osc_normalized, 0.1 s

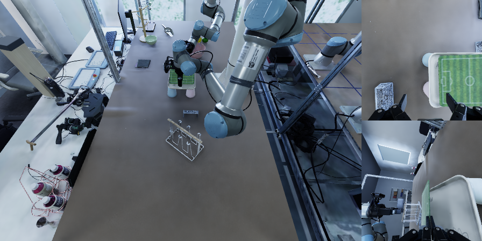R 410 -88 167, 38 88 -29, 0 -31 -95, 5. L 417 210 206, -1 -20 -98, -2 -98 20, 88. Camera 376 1125 1004, 3 -58 -81, -100 -4 -1

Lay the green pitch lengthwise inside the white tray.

[-0.001, 0.000, -0.014, 0.000, 0.000, -0.004, 1.00, 0.000, 0.000, 0.000, 0.000, 0.000, 0.000, -1.00]
